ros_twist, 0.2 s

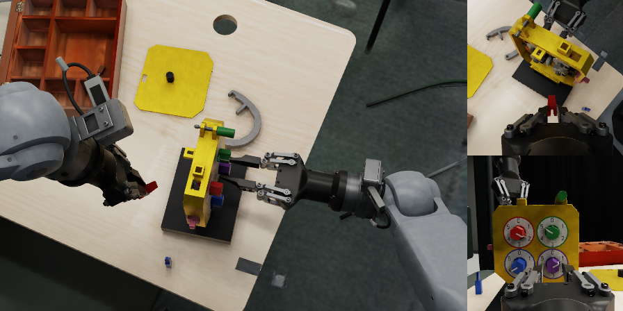R 441 187 81, -21 98 1, 98 21 0, 31. L 338 282 145, 22 -24 -95, -71 -70 1, 15. Camera 108 33 1015, 35 15 -92, 40 -92 0

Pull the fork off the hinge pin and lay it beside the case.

right_twist: {linear: {x: 0.000, y: 0.000, z: 0.000}, angular: {x: 0.00, y: 0.00, z: 0.00}}
right_gripper: {position: 0.032}
left_twist: {linear: {x: -0.030, y: 0.018, z: -0.049}, angular: {x: 0.22, y: 0.19, z: -0.13}}
left_gripper: {position: 0.000}
